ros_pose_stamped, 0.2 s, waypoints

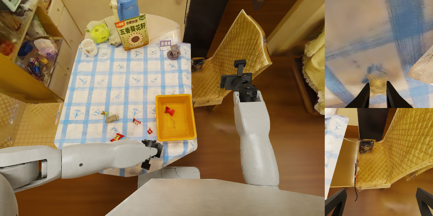R 601 -292 239, 79 -10 -61, -1 -99 15, 89. L 274 106 26, 15 -3 -99, 30 95 1, 20. Base. Head 0 69. Camera 159 58 932, 36 0 -93, 1 -100 0
right_pose: {position: {x: 0.6005, y: -0.2925, z: 0.2395}, orientation: {x: 0.896, y: 0.029, z: 0.437, w: 0.068}}
right_gripper: {position: 0.0893}
left_pose: {position: {x: 0.2736, y: 0.1057, z: 0.0257}, orientation: {x: 0.154, y: 0.985, z: -0.005, w: 0.077}}
left_gripper: {position: 0.0204}
base: {forward: 0.0000, left: 0.0000, turn_left: 0.000}
head: {pan: 0.000, tilt: 1.198}

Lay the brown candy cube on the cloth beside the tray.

right_pose: {position: {x: 0.6004, y: -0.2924, z: 0.2393}, orientation: {x: 0.896, y: 0.029, z: 0.437, w: 0.068}}
left_pose: {position: {x: 0.2840, y: 0.1010, z: 0.0260}, orientation: {x: 0.150, y: 0.985, z: -0.008, w: 0.089}}
left_gripper: {position: 0.0000}
base: {forward: -0.0001, left: 0.0000, turn_left: 0.000}
